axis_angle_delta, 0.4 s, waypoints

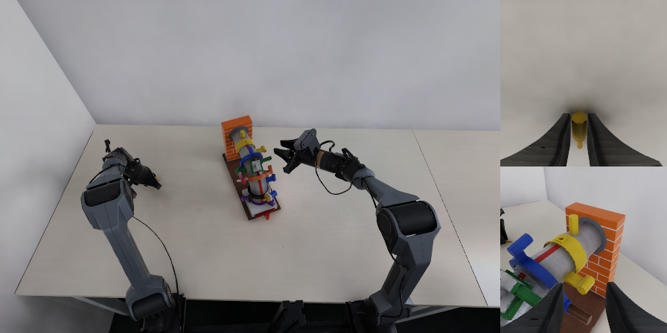R 454 -42 215, 53 79 -29, 83 -56 0, 32. L 434 430 16, 22 -17 -96, 57 82 -1, 12. Camera -117 41 929, 57 2 -82, 3 -100 0

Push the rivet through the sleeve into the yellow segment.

right position: 0.0 0.0 0.0; gripper: 3.3
left position: 0.0 -0.1 1.3; rotation: 0.85 -0.27 -0.45 1.4; gripper: 0.0
